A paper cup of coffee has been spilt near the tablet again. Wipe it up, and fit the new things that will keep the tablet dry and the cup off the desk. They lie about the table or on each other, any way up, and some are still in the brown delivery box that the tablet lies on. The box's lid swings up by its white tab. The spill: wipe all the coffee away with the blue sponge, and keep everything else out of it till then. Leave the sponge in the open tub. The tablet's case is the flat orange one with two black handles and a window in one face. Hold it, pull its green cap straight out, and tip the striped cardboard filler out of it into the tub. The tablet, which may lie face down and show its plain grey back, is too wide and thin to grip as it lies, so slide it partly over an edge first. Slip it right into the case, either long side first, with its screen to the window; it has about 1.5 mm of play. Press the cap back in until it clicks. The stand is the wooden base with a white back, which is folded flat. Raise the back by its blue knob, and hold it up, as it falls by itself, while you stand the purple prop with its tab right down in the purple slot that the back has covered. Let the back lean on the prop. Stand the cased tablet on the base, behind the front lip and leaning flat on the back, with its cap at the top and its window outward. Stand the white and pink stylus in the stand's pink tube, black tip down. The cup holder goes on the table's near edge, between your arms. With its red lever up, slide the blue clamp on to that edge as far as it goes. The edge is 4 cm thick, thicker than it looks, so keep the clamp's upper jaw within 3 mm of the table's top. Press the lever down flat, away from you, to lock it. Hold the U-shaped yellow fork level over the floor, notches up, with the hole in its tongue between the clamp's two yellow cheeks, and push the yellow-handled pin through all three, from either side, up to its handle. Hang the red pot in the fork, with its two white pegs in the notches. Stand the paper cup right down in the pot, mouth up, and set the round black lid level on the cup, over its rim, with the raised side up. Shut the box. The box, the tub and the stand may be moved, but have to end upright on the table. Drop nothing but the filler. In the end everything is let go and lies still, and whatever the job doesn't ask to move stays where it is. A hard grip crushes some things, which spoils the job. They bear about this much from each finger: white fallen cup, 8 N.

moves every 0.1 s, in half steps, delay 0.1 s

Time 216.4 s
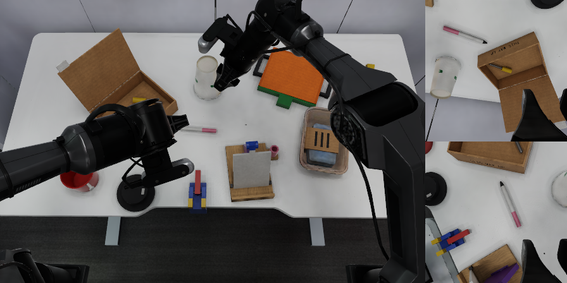C567 R504665358456590497544525586027 L464645317477592533408491461027

R473474521522472515500 L428480519499464490500
R470480524526468517500 L435494532498456489500
R471508515524466518500 L449516548496452490500
R471532507520466520500 L464530559496452490500
R480540502513476515500 L483528550498464491500
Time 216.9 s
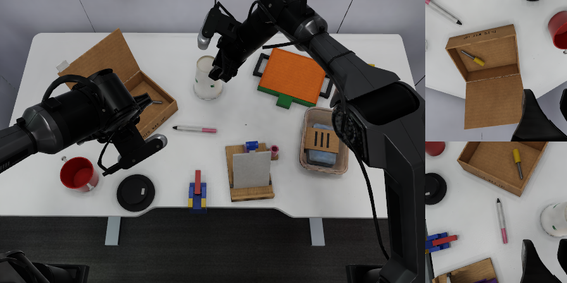C567 R500660363447585501523513597027 L448645322473593524421492439027

R484564491507482510500 L496534552499470490500
R487580485504488510500 L504542558499470490500
R485592481505488512500 L508552566499468490500
R489572485502492509500 L509536551502476490500
R490572482503496506500 L509538551505476490500
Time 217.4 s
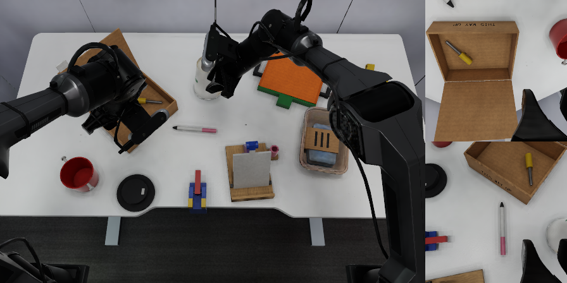C567 R497672360440580499509509599027 L445654331469594513436490424027

R487574477 L508542557505474490500
R485586471 L508554568503470489500
R484576474499498501500 L508542557503476492500
R485578471 L508542557505476490500
R489584470500498497500 L508546560506474489500
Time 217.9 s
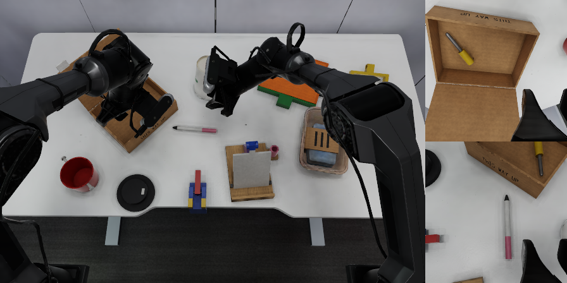C567 R497685357439579501509506599027 L445665340470595507449490415027

R490592468 L508554568508472488500
R492578473500500497500 L505542557508476491500
R491568475502500496500 L507544558509476489500
R493562477 L508548566511474488500
R493562477502500496500 L509556573512472486500
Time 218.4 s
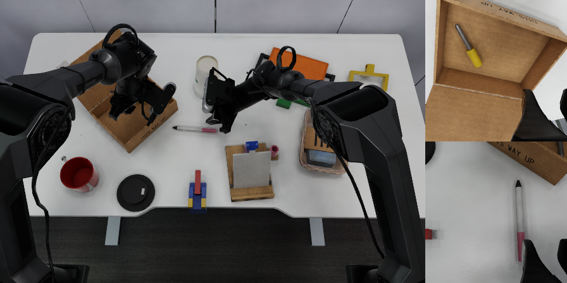C567 R496698353441581502509504599027 L445676349472596503463492408027

R494552478 L507540558512478489500
R495532486 L507540558512478489500
R495514491 L507542561513476488500
R495504494 L508544566513476488500
R495502497500500500500 L505540560513478488500
